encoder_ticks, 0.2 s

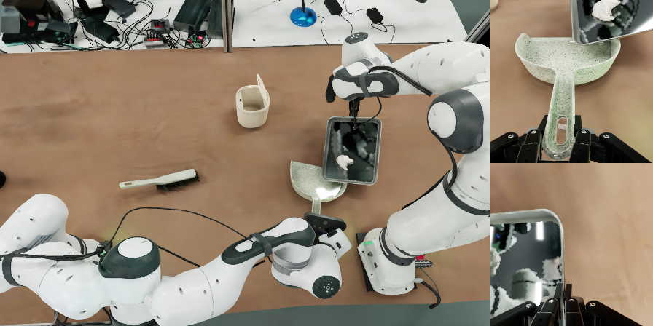R joints 6 14 4 -124 -16 121 -50, 485 -479 132, -20 -25 -95, 94 -32 -12, 6. L joints 57 -73 -132 -64 -4 130 -86, 94 -281 73, 67 -18 -72, -25 -97 0, 28. Camera -173 -12 1133, 43 -3 -90, -4 -100 1
2120,2207,2096,634,1862,3430,1478,6,2694,1216,549,1315,1998,3526,1068,28

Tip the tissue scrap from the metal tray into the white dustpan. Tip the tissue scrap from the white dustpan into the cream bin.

2120,2220,2095,636,1859,3440,1481,0,2694,1216,549,1315,1998,3526,1068,0
